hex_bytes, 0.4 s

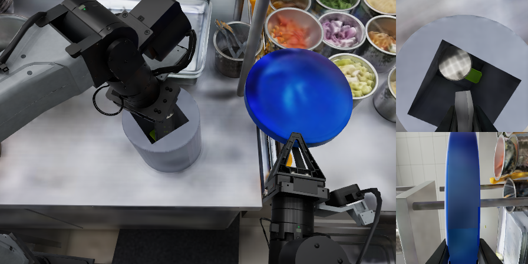R 147 428 173, 15 -2 99, -3 100 3, 24. L -77 481 266, 11 98 19, 89 -1 -45, 15. Camera 667, 0 91 41, 100 0 0

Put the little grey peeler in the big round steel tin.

800800800800800800DE08797DC9378027FC800E70
